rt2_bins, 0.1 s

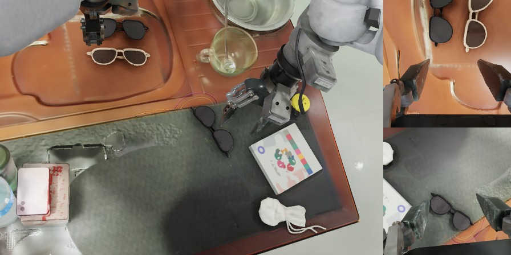R 404 -118 129, -30 24 -92, 23 96 17, 67. L 628 151 106, 25 -7 -97, -97 -8 -25, 64. Camera 154 207 857, 31 -29 -91, -10 -96 27

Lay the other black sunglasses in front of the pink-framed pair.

0 130 125 123 123 125 149 64 117 136 143 119 134 131 69
